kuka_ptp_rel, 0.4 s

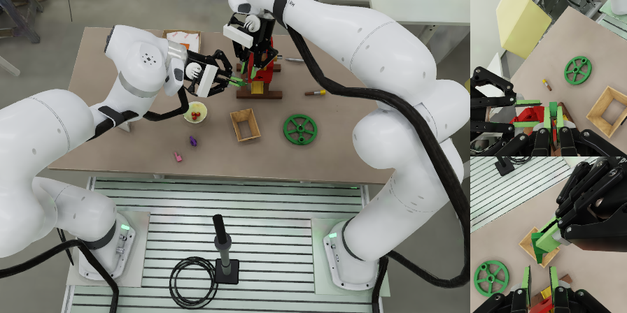R joints 37 8 -5 -92 22 84 -117, 399 -41 258, -43 16 -89, 49 86 -9, 26. L joints -14 -26 -21 -142 -81 132 150, 361 -7 263, 8 -84 -53, -72 32 -62, 10. Camera -204 -17 1076, 38 0 -92, 4 -100 1

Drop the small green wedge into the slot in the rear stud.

R: PTP_REL {A1 -2.33, A2 2.52, A3 -1.55, A4 4.21, A5 1.17, A6 0.05, A7 5.77}
R: GRIP(25.5)
L: PTP_REL {A1 2.24, A2 1.34, A3 1.44, A4 1.18, A5 3.49, A6 -1.91, A7 -4.66}
L: GRIP(0.0)
